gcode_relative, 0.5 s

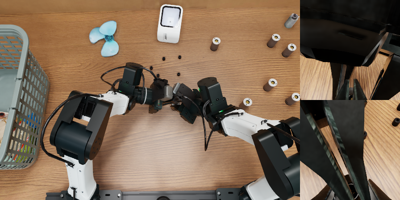R 321 -36 45, 37 64 -67, 87 -50 1, 30. L 322 -36 71, -5 -94 -33, -100 5 0, 3. Camera 33 29 902, 33 3 -94, -1 -100 -4

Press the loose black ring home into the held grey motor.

T1 G91 G1 X0.0 Y0.0 Z0.0 A0.0 B0.0 C0.0 S18.0
T2 G91 G1 X0.6 Y-0.9 Z1.6 A0.1 B-0.1 C-0.2 S1.9
